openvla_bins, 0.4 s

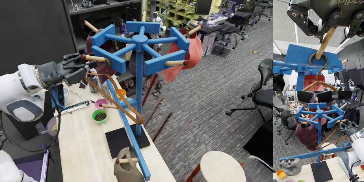R -147 -103 557, 92 -36 15, 36 64 -68, 48. Camera 1039, 0 -75 -67

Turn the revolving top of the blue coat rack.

160 142 109 134 129 114 140
